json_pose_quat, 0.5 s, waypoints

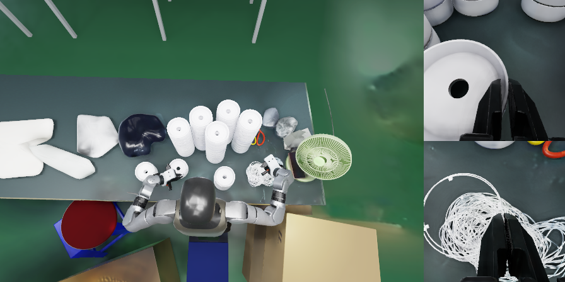R 238 -321 89, 48 35 -81, 57 -82 -1, 1. L 180 124 59, 29 -76 -58, -93 -37 2, 5. Camera -19 -33 1155, 35 -1 -94, 2 -100 1
{"right": {"position": [0.238, -0.321, 0.089], "rotation": [0.099, -0.907, -0.283, -0.296], "gripper": 0.001}, "left": {"position": [0.180, 0.124, 0.059], "rotation": [0.263, 0.738, -0.497, 0.374], "gripper": 0.005}}

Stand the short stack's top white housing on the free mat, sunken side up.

{"right": {"position": [0.239, -0.321, 0.089], "rotation": [0.097, -0.908, -0.284, -0.294], "gripper": 0.000}, "left": {"position": [0.177, 0.123, 0.049], "rotation": [0.262, 0.737, -0.502, 0.370], "gripper": 0.000}}
